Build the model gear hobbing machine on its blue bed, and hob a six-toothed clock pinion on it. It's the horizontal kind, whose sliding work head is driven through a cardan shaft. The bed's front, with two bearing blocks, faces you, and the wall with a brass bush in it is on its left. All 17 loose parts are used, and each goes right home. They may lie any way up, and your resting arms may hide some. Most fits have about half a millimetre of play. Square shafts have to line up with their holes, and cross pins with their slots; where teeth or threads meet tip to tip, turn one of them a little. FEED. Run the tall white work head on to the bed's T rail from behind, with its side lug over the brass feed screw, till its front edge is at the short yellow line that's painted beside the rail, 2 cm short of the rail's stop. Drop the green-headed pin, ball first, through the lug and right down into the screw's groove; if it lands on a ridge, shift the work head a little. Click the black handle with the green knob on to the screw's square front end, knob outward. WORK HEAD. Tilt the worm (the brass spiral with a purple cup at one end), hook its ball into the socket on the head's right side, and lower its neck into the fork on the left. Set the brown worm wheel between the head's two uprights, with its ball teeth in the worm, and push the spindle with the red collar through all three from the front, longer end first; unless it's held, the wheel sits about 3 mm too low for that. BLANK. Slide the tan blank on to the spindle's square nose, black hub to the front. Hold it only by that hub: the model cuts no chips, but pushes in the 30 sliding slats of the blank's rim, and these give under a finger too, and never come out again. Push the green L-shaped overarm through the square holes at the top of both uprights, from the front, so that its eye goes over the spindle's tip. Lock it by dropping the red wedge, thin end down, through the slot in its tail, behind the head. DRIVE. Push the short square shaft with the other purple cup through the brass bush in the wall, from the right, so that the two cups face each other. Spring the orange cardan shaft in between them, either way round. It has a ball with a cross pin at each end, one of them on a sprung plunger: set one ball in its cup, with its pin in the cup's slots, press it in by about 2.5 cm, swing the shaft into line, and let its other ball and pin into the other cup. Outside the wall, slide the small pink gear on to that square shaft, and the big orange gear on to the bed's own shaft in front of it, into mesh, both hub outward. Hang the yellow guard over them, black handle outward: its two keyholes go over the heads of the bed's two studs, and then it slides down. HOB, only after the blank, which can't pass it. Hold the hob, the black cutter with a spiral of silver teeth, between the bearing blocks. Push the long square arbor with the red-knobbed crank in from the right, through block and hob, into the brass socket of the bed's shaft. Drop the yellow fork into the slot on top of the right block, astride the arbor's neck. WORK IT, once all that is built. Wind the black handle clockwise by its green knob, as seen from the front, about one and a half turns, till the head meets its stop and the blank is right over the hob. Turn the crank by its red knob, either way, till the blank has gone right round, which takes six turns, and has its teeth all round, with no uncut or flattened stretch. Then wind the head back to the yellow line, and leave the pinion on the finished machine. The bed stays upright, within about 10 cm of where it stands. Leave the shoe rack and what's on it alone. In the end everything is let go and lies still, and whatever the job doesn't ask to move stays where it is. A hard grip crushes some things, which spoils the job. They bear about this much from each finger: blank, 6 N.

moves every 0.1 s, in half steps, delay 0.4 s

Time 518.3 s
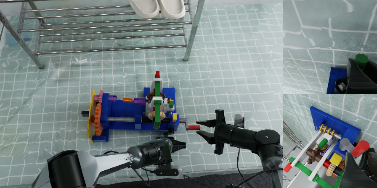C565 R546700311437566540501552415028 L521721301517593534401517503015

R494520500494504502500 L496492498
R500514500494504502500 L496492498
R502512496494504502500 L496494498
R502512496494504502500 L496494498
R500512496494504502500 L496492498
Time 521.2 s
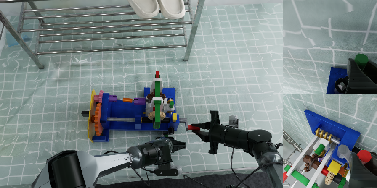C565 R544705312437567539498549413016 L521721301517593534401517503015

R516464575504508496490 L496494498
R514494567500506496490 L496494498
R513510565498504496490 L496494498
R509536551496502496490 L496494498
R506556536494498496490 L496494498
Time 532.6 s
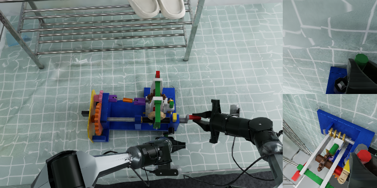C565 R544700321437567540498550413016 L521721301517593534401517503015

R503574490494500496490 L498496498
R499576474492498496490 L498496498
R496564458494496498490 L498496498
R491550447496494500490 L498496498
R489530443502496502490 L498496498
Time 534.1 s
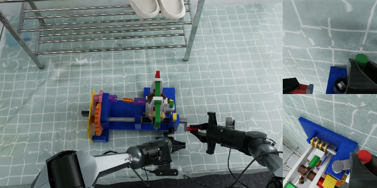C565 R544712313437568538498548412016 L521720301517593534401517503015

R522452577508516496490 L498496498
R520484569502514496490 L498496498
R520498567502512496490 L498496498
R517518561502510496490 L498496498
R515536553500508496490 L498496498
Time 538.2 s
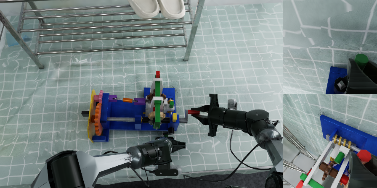C565 R544703326437567538498548412016 L521720301517593534401517503015

hold
hold
hold
R500500500500500500515
R500502500500500500515
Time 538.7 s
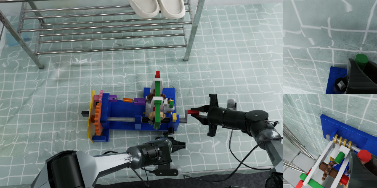C565 R544703326437567539499549413016 L521720301517593534401517503015

R500502502500500500511
R504502502
R504502500
R504502500
R502502500
hold
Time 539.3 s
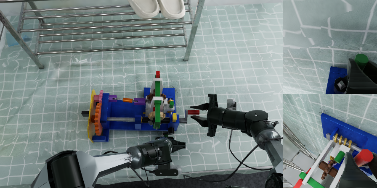C565 R544703326437567539500550413029 L521720301517593534401517503015

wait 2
R527476483
R552450469498502500500
R557434441498504500500
R548430424496504500500
R527454441
R510478466
R503492488
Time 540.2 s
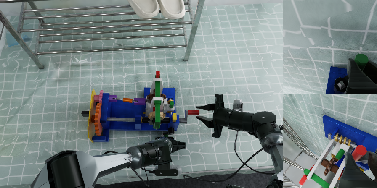C565 R549698324438567541497550414029 L521720301517593534401517503015

R502494496
R502496498
R502496498
hold
hold
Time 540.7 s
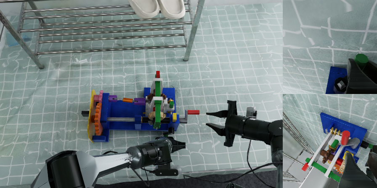C565 R554691315438567541494548413029 L521720301517593534401517503015

hold
hold
hold
L508498498
L516498497500500498490
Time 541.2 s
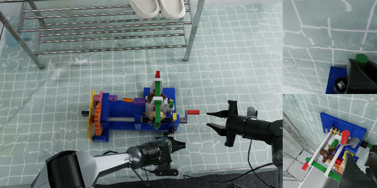C565 R554691315438567541495548413029 L521720301517593534401517503015

L522498497500500496490
L530500496500502494490
L536500494500502492490
L544500494501502488490
L548502493501502488490
L552496493501504488490
L556492495503506488490
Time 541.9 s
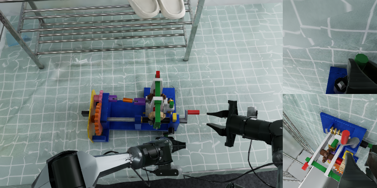C565 R554691315438567541495548413029 L521720301516593534401516503015

L560488495503508486490
L566482496503508484490
L570478496503510482490
L574472496503510480490
L574470498503510478490
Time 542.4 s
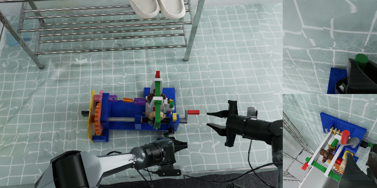C565 R554691315438567541495548413029 L522721301513593534401514499015

L574462498505510476490
L576454500505510476490
L576450500505508474490
L574444504505508474490
L574436506505506472490
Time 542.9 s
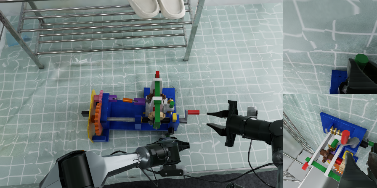C565 R554691315438567541495548413029 L523722301509594534400510499015

L572432508507506472490
L567428512508504470490
L565424513508504470490
L561420515508504470490
L555422515508502470490
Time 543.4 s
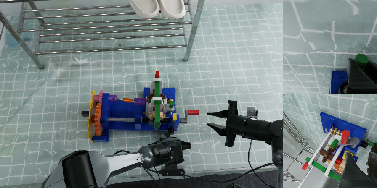C565 R554691315438567541495548413029 L522721301505594533400505499015

L549424515508500470490
L543424516505500472490
L543426514505500472490
L537428516505498474490
L529430516507496474490
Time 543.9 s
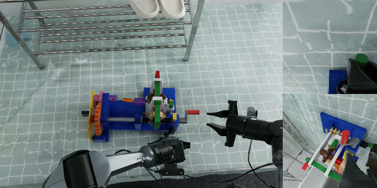C565 R554691315438567541495548413029 L521721301502595532400502500015

L525430515507496476490
L523434515505496478490
L519438515505496478490
L513442515505496480490
L507444514505494482490
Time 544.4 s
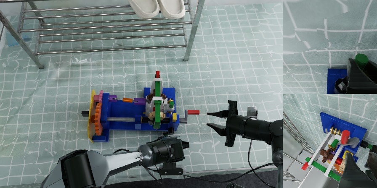C565 R554691315438567541495548413029 L520720301502595531400502501015

L507446512505494484490
L501450512505494486490
L495456512505494486490
L489460511503494488490
L487460509502494492490
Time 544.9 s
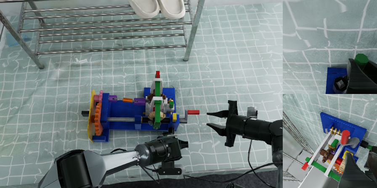C565 R554691315438567541495548413029 L520719301505595531400504501015

L483466509504494496490
L477472509504494496490
L474476509502494498490
L474476509502494500490
L472482508502494502490
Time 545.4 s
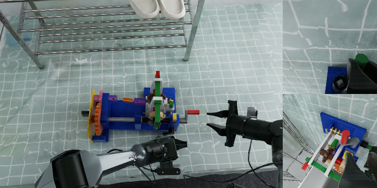C565 R554691315438567541495548413029 L520719301509595531400509501015

L470490506504496504490
L470492506504496504490
L472498505502496506490
L476504503502498506490
L478510499502500508490
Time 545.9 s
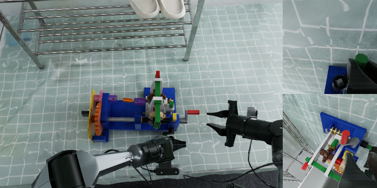C565 R554691315438567541495548413029 L520719301514594532401514501015

L478510499500500508490
L486512499500500506490
L492516498500500504490
L498518496500502502490
L506516496
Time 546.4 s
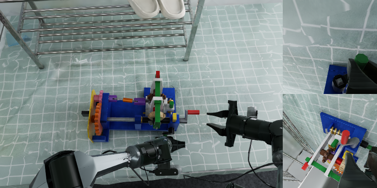C565 R554691315438567541495548413029 L520719301516593533401517502015

L512514497502502500490
L520514497502504498490
L526514497502504496490
L534512496500504494490
L540510496500504492490
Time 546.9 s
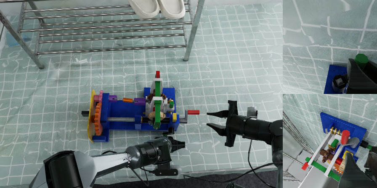C565 R554691315438567541495548413029 L520719301517593533401517502015

L544508496500506492490
L548506497503508490490
L554502497503508488490
L560496497503506486490
L564492495503506486490
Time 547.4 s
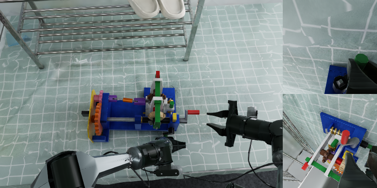C565 R554691315438567541495548413029 L520720301515593534401516501015

L568486496503508484490
L572482496503508480490
L578476496503510478490
L580474496501510476490
L582468498503508474490
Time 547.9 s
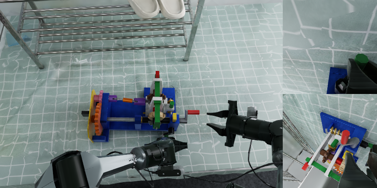C565 R554691315438567541495548413029 L521721301511593535401512500015

L584462500503508472490
L586456501504508470490
L584450504504508468490
L584444506504506468490
L582438508506506468490
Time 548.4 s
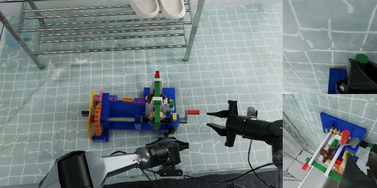C565 R554691315438567541495548413029 L521721301507594534400507500015

L578434510506504468490
L573430512506502466490
L569426516506502466490
L561428515506502466490
L555430515506500468490
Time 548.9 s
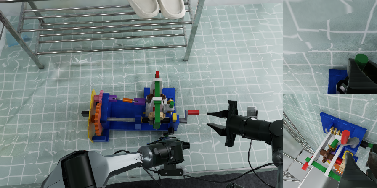C565 R554691315438567541495548413029 L521720301503594533400503500015

L549430515508498470490
L549432515508498470490
L543432514507498472490
L535434514505498474490
L527434513505496476490
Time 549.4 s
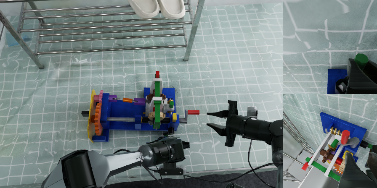C565 R554691315438567541495548413029 L520720301501595532400501501015

L527436513505496476490
L523440513505496476490
L517444513505496478490
L513448511505496480490
L509452511505496482490
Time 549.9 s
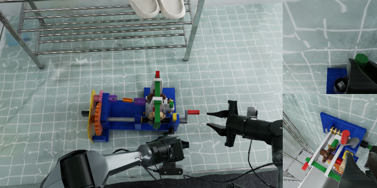C565 R554691315438567541495548413029 L520719301502595531400502501015

L504456508503496484490
L498462506503496488490
L496462506503496490490
L504458506505498490490
L510454505505500488490
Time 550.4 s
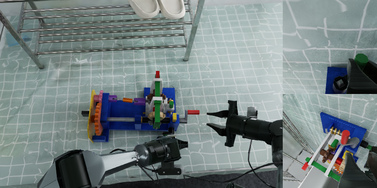C565 R554691315438567541495548413029 L520719301506595531400506501014

L516450503505500486490
L522446499505502484490
L526444499505502484490
L524444501505502484490
L524444501505502486490
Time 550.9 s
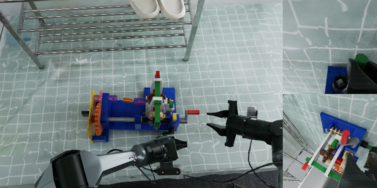C565 R554691315438567541495548413029 L520719301509595531400509501014

L524446501505502486490
L524446501505502486490
L524444501505502486490
L524444501505502486490
L524446501505502486490
L524446501505502486490
L524452499505502486490
L522460499505502486490
L522468499505502484490
L522476499505502484490
L520482497505502486490
L520488497505502488490
L520496497503502490490
L518502497503504490490
L518508497503504490490
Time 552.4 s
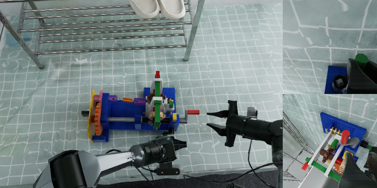C565 R554691315438567541495548413029 L520719301511594532401511501014

L516516495502504492490
L514522495500504494490
L512528495
L512528495
L520524495500504496490
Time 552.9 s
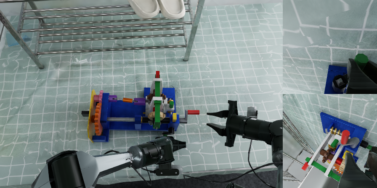C565 R554691315438567541495548413029 L520719301513593533401514501014

L526520493500506494490
L532518494500506494490
L540516494500508492490
L544514494500508492490
L548510495501508490490
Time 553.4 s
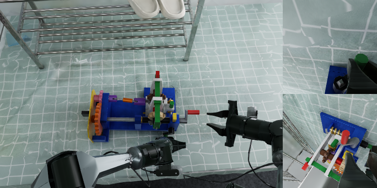C565 R554691315438567541495548413029 L521720301515593534401516501014

L552504495503508490490
L558500495503508488490
L562496495503508486490
L568490494501508484490
L572484494501510482490
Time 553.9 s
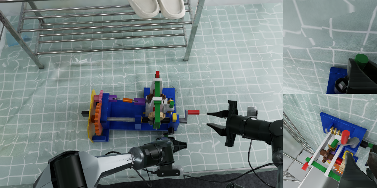C565 R554691315438567541495548413029 L521720301514593534401515501014

L568480494501510480490
L566472496503508480490
L568464498503508480490
L568460500503506480490
L564452501503506478490
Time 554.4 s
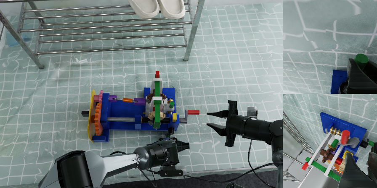C565 R554691315438567541495548413029 L523722301511593534401512501014

L560444503505504478490
L558442505505504478490
L554438507505504478490
L550432511505502478490
L545426514505500478490
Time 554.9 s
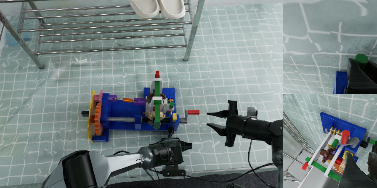C565 R554691315438567541495548413029 L525722301509594533400510501014

L545426514505500476490
L543426514507500476490
L545428514507502474490
L543428514505500474490
L535430516505500476490
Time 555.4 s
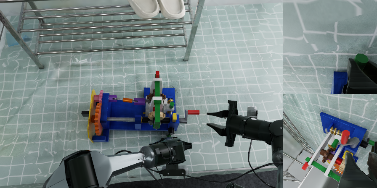C565 R554691315438567541495548413029 L523722301504595532400504500014

L529432516505498476490
L525434515505498478490
L525436515505496478490
L519440515505496480490
L515444515505496480490
